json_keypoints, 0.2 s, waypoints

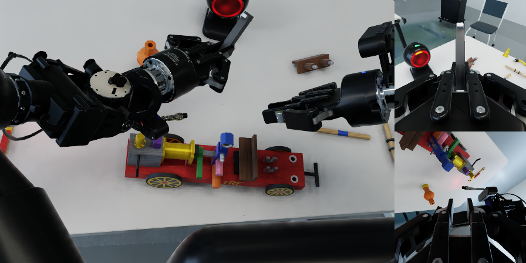R 308 -51 280, 19 71 -68, -64 62 46, 23. L 449 6 243, 57 -76 -30, -76 -63 15, 15. Camera 3 197 883, 41 -18 -89, -9 -98 16
{"right": {"points": [284.6, -135.2, 361.6, 321.7, -64.0, 269.8, 293.8, -37.1, 289.7]}, "left": {"points": [379.9, 97.1, 279.7, 435.4, -5.2, 245.7, 461.7, 16.6, 240.7]}}

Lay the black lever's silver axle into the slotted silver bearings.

{"right": {"points": [282.2, -123.7, 351.9, 318.9, -52.8, 259.5, 289.8, -25.2, 280.1]}, "left": {"points": [379.8, 97.1, 279.5, 440.9, -0.6, 244.6, 456.2, 12.0, 241.7]}}
